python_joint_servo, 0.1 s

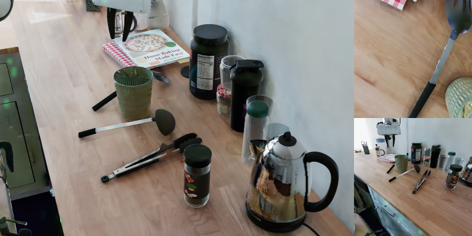R joints 20 16 3 -81 -8 84 33, 552 188 226, -20 -19 -96, 58 -81 4, 40. Camera 154 -1156 893, 33 74 -58, 91 -41 0
arm.servo_j([0.346, 0.287, 0.048, -1.413, -0.133, 1.458, 0.573])
arm.gripper.move(0.040)

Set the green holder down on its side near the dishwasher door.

arm.servo_j([0.334, 0.089, 0.046, -1.620, -0.200, 1.501, 0.448])
